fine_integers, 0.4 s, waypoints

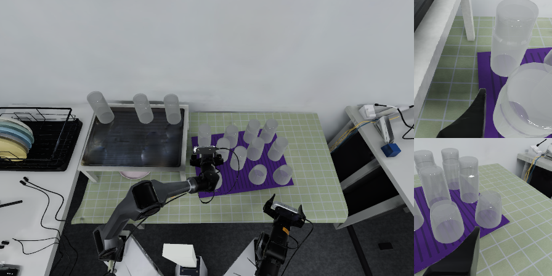R 157 -375 168, 85 -38 -35, -40 -92 3, 100. L 383 -51 123, 81 7 -58, 7 -100 -3, 78. Camera -114 -50 1084, 52 -1 -86, 2 -100 2
15658,-37512,16784,23468,-4628,16145,9980,38286,-5143,12290,-27414,-776,-14116,7843

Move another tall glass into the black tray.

15665,-37511,16806,23456,-4650,16108,9980,38969,-5644,12399,-27642,-885,-14302,3798
